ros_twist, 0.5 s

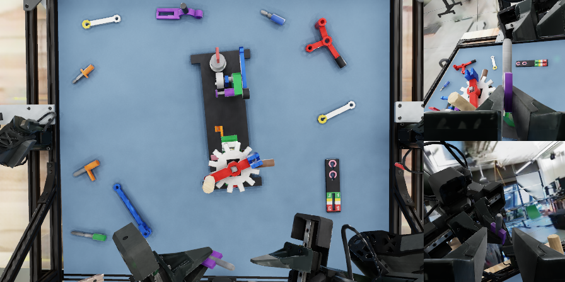R -179 -47 341, 32 90 30, 93 -25 -27, 23. L -164 25 328, 40 -77 -50, -91 -26 -33, 6. Camera 4 2 697, -2 3 -100, 0 -100 -3

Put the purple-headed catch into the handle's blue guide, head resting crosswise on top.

right_twist: {linear: {x: 0.012, y: 0.029, z: 0.008}, angular: {x: 0.00, y: -0.01, z: 0.00}}
right_gripper: {position: 0.023}
left_twist: {linear: {x: 0.000, y: 0.000, z: 0.000}, angular: {x: 0.00, y: 0.00, z: 0.00}}
left_gripper: {position: 0.000}
